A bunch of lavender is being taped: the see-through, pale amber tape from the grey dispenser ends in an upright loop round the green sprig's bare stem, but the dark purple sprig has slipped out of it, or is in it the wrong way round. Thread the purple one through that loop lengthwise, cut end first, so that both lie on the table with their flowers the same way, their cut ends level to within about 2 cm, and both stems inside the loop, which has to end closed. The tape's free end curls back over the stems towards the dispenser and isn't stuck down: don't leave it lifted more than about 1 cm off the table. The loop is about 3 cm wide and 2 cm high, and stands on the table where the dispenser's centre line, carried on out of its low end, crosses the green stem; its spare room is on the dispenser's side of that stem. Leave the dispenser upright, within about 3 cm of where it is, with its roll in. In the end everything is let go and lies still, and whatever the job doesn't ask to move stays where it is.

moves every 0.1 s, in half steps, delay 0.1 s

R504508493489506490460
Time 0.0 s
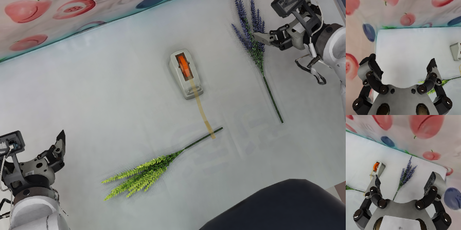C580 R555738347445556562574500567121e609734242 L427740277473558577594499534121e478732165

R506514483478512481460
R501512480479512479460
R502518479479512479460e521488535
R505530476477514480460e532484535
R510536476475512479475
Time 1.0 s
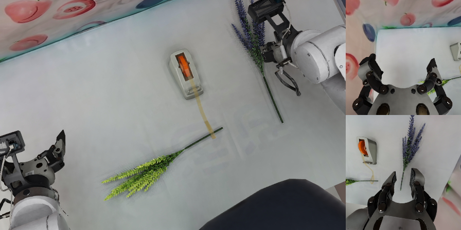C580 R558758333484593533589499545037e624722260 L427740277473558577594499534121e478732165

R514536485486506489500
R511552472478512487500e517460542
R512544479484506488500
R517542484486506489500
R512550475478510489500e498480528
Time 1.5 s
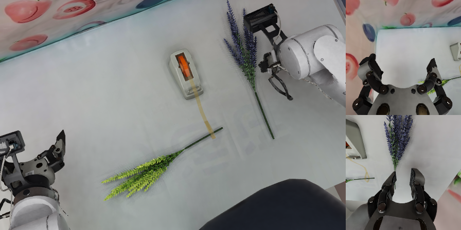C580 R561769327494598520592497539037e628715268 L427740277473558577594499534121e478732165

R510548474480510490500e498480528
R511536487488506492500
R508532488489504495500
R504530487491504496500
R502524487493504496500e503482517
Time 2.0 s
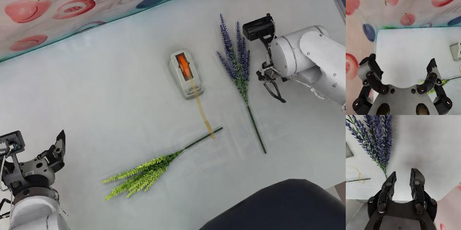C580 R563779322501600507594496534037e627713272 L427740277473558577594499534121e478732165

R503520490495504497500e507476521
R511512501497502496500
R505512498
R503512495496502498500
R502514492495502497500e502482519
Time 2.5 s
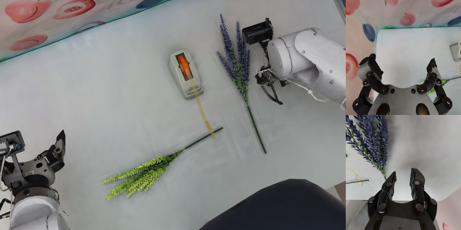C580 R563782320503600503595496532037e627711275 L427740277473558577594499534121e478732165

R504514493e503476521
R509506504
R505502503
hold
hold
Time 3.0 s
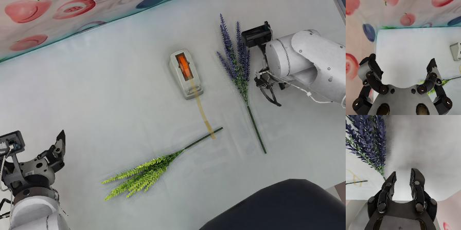C580 R563784319503600501595496532037e627709276 L427740277473558577594499534121e478732165

R487500476498502499500
R472500448
R464500436
R475502455
R480502464500500500500e501492507
R481500466e501488512
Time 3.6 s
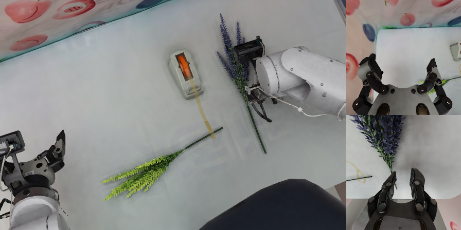C580 R557784308504600501596496529037e627710276 L427740277473558577594499534121e478732165

R484498470
R486498478
R487498480
R490498484
R492500485
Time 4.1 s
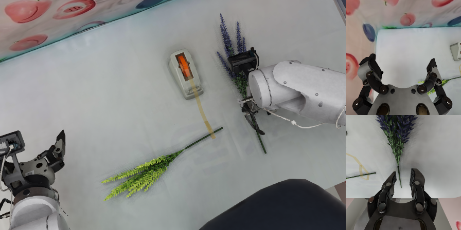C580 R554784303504600501595496530037e626709277 L427740277473558577594499534121e478732165

R492500485499502502500
R490500484e500492509
R492500485e496494507
R496498494
hold
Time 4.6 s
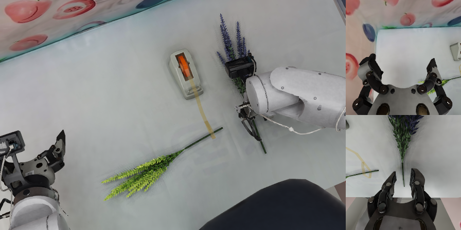C580 R552784300504600501596496529037e626709277 L427740277473558577594499534121e478732165

hold
hold
hold
R500506500500500500483
R500512500500500500483
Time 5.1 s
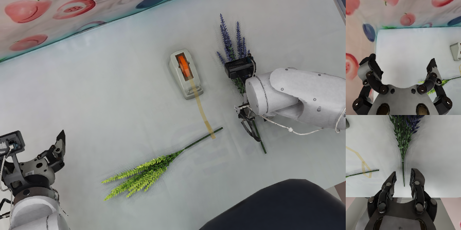C580 R552784299503600501596497529030e626709277 L427740277473558577594499534121e478732165

R499516502501500498490
R499516502
R499514502
R499516502
R500514500
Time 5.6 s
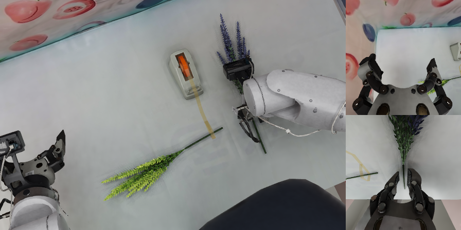C580 R552788300504600501596496529021e625711276 L427740277473558577594499534121e478732165

R500512500
R502512501
R502512501e500496504
R502510501e500496504
R504510500
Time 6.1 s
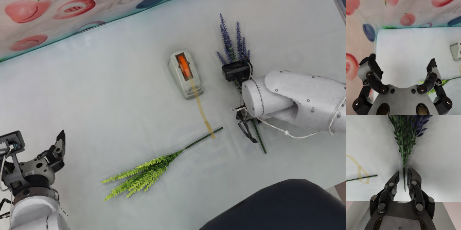C580 R551790300503600501596497529021e624711276 L427740277473558577594499534121e478732165

R500500500
hold
hold
hold
R502500501
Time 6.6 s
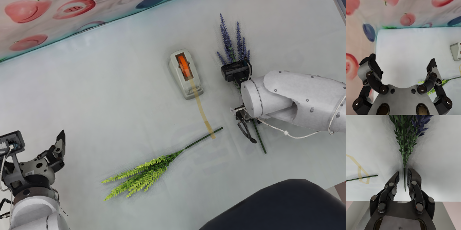C580 R551790299504600501596496529021e624711277 L427740277473558577594499534121e478732165

R502498501
R502498501499500502480
R500498500499500502480
R500498500500500500492
hold
hold
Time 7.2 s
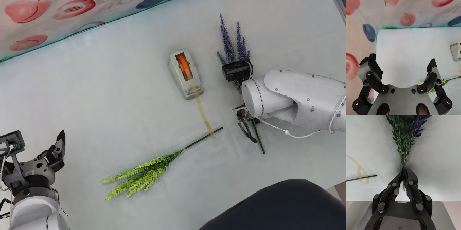C580 R551789300504600501596496529002e624710278 L427740277473558577594499534121e478732165

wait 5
R495454497500488500500
R491408496500478500500
R479402503504470502500
R475420501504464500500
R461440492504462502500
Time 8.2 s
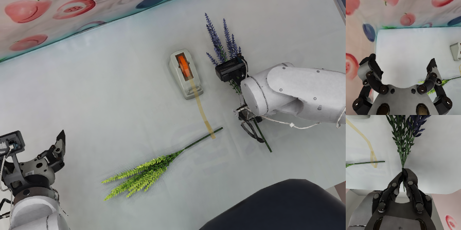C580 R548772297504600500587496548001e624704283 L427740277473558577594499534121e478732165

R450452489504462502500e463460549
R467474490500478500500e474470536
R488488505503494499500
R498498504
hold
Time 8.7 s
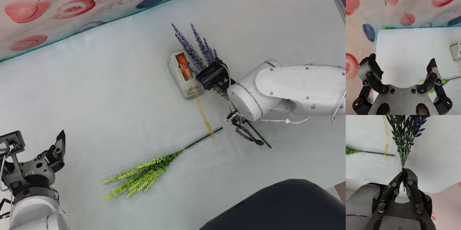C580 R542766296503600502578496562001e619699290 L427740277473558577594499534121e478732165

hold
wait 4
R481500493500484500500
R460500485500468500500
R445500480499462502500
R445498480499462502500
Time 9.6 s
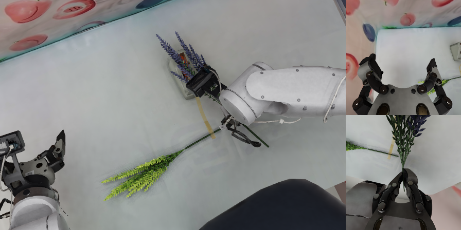C580 R536766294503600503566496575001e613698292 L427740277473558577594499534121e478732165

R446498478500462500500e445486526
R446498478500462500500e442482527
R444498482502462501500
R443498481502464501500
R442500478500464500500
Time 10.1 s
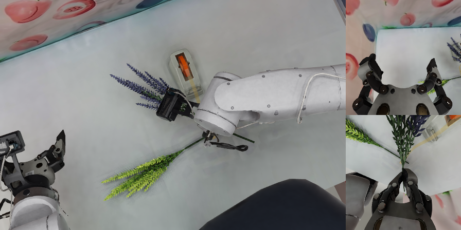C580 R522766289502600504537496593001e599696297 L427740277473558577594499534121e478732165

R440502477500462500500e434476517
R438508476500462500500e428472516
R436512480502462501500
R435524477500464500500
R435530473500464500500
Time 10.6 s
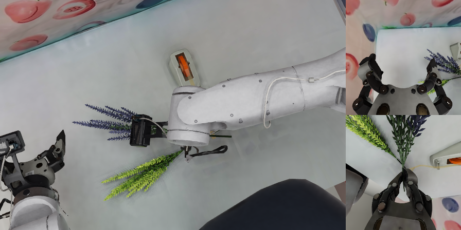C580 R507769283501600504503496600001e583694299 L427740277473558577594499534121e478732165

R461520483500478500500e450476502
R469528482500478500500e453472501
R465534494503472499500
R472528489500478500500
R484530492500488500500
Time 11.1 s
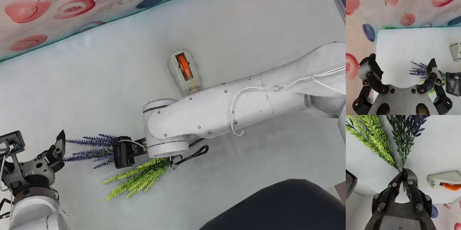C580 R497777280500600504480496598001e570692297 L427740277473558577594499534121e478732165

R492534494500490500500e480496495
R495534493500492500500e479492497
R496524498500492500500
R496520498500494500500
R496516498500496500500
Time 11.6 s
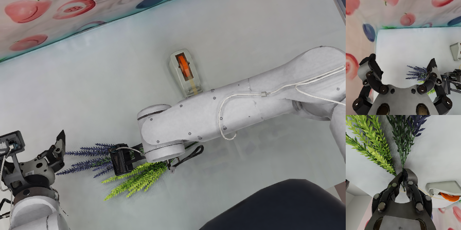C580 R496784279499600505474495596001e566692296 L427740277473558577594499534121e478732165

R496516494
R495516496498496499500
R497516496498494499500
R497514496e492496498
R499510497e493494501
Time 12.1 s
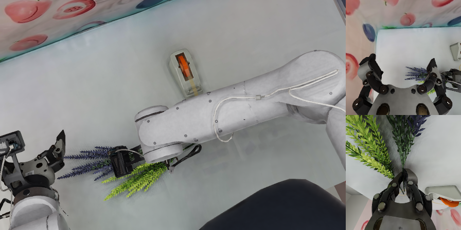C580 R495787279500600504470496595001e564693295 L427740277473558577594499534121e478732165

R498502499
hold
hold
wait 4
R508502506
R516506512
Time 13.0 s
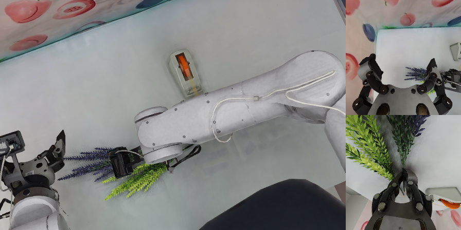C580 R495788279499600504470496595001e564692295 L427740277473558577594499534121e478732165

R524504514
R528502511
R529500510
R529500510
R526502510
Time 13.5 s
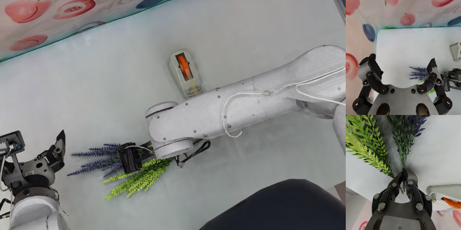C580 R501788282500600504470496595001e569692297 L427740277473558577594499534121e478732165

R522502509
R519502507
R509502504
R509502504
R512502503
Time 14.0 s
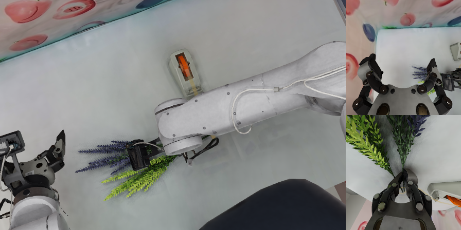C580 R505789283500600504471496595001e573691298 L427740277473558577594499534121e478732165

R515502505
R515502505
R510502503
R504502500
R502500501
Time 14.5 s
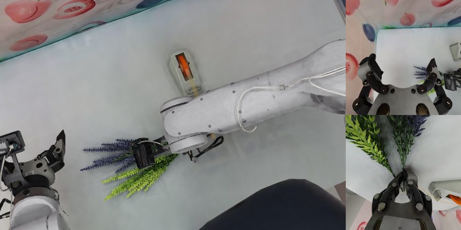C580 R507789284500600504471496596001e575691299 L427740277473558577594499534121e478732165

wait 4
R500500500500498500514
R500500500500498500514
R500500500500500500509
hold
hold
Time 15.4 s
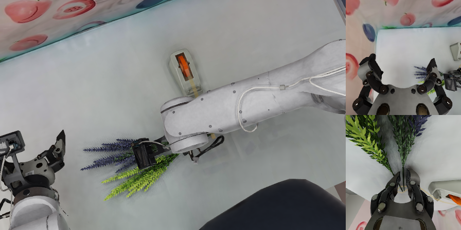C580 R508789284500600504470496595014e575690299 L427740277473558577594499534121e478732165

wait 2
R500478500
R500456500
R503420508501500503517
R509396518501500503517
R521394539502500501540
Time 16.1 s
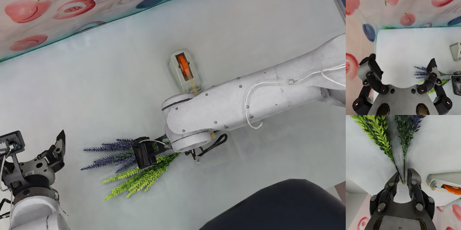C580 R509775285499600504469496595029e579685301 L427740277473558577594499534121e478732165

R531402555500500500540
R521442539500502500528
R506480519502504501510
hold
hold
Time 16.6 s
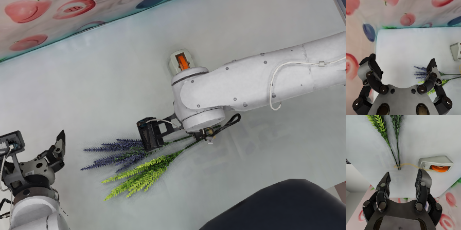C580 R513763292499600504470496595070e586677304 L427740277473558577594499534121e478732165

hold
hold
hold
hold
hold
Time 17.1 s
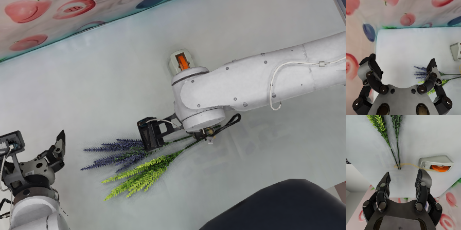C580 R513763292499600504470496595070e586677304 L427740277473558577594499534121e478732165

hold
hold
hold
hold
hold
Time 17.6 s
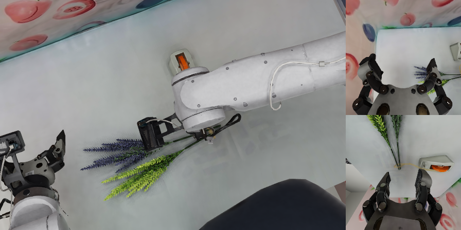C580 R513763292499600504470496595070e586677304 L427740277473558577594499534121e478732165

hold
hold
hold
hold
hold
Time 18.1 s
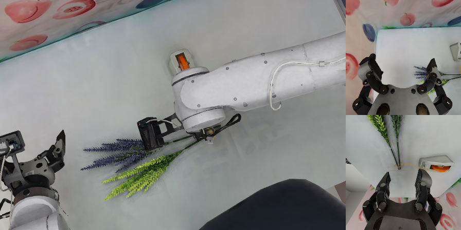C580 R513763292499600504470496595070e586677304 L427740277473558577594499534121e478732165

done
